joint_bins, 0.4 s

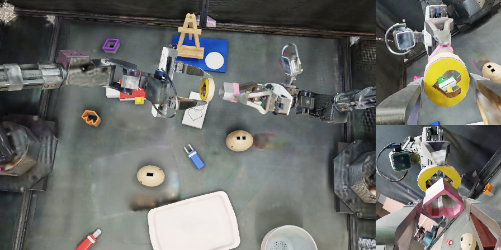R joints -41 17 56 -40 -94 71, 147 -80 198, -1 97 26, 50 23 -83, 47. L joints 29 1 36 57 -32 -14, 147 -11 220, 0 -96 -28, -86 14 -49, 52. Camera -149 16 1015, 25 1 -97, 7 -100 1

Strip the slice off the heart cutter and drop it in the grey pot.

128 128 128 128 128 128 8 128 128 128 128 128 128 40
